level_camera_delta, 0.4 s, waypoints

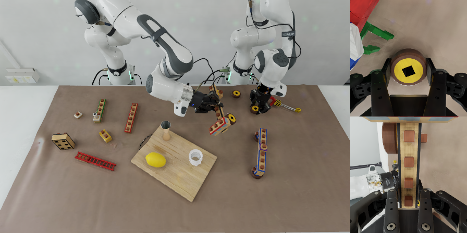R 201 720 580, 86 50 7, -50 87 -4, 32. L 450 886 698, 0 100 0, 36 0 -93, 52. Camera 897, 0 81 59, 100 -1 0

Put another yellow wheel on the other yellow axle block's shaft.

R500500500500500500468 L498484501500500500460
